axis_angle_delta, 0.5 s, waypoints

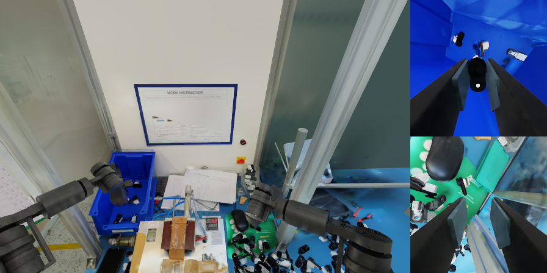R 537 -241 148, 30 -24 -92, 56 -74 37, 29. L 633 368 174, 41 10 -91, -81 -41 -41, 19. Base. Camera 68 -2 876, 81 0 -58, 0 -100 0

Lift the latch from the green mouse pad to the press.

right position: 0.0 -0.1 -6.3; rotation: 0.58 0.13 -0.81 0.2; gripper: 2.9
left position: 0.0 0.0 -6.3; gripper: 0.0
base: 0.0 0.0 0.0
